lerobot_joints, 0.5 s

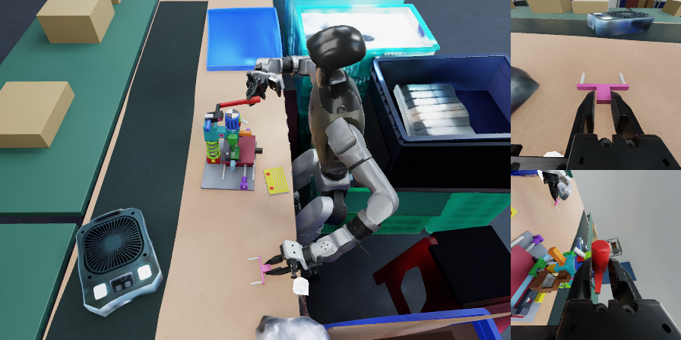R joints -11 -61 -3 -13 7 -49 35, 236 -85 244, 33 94 -5, 25 -3 97, 20. L joints 33 58 2 9 -62 -21 -13, 205 372 34, 91 9 -41, 10 -100 0, 20. Camera 260 737 948, -3 -61 -79, -100 5 0
{"right_j1.pos": -11.0, "right_j2.pos": -60.6, "right_j3.pos": -2.6, "right_j4.pos": -13.4, "right_j5.pos": 6.9, "right_j6.pos": -49.1, "right_j7.pos": 35.0, "right_grip.pos": 24, "left_j1.pos": 32.6, "left_j2.pos": 57.9, "left_j3.pos": 1.7, "left_j4.pos": 8.8, "left_j5.pos": -62.1, "left_j6.pos": -20.6, "left_j7.pos": -12.5, "left_grip.pos": 24}

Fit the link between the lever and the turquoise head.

{"right_j1.pos": -11.0, "right_j2.pos": -60.6, "right_j3.pos": -2.6, "right_j4.pos": -13.4, "right_j5.pos": 6.9, "right_j6.pos": -49.1, "right_j7.pos": 35.0, "right_grip.pos": 0, "left_j1.pos": 34.0, "left_j2.pos": 57.9, "left_j3.pos": 1.6, "left_j4.pos": 5.8, "left_j5.pos": -57.2, "left_j6.pos": -25.4, "left_j7.pos": -10.7, "left_grip.pos": 0}
